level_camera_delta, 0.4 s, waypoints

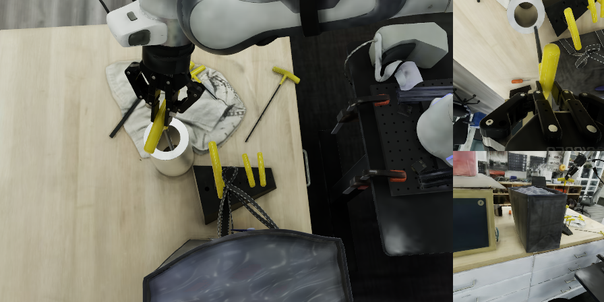R -115 758 291, -17 87 -46, 93 -1 -36, 21. Camera 1131, 0 96 29, 100 0 0

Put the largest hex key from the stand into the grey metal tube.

R475497527500535498479
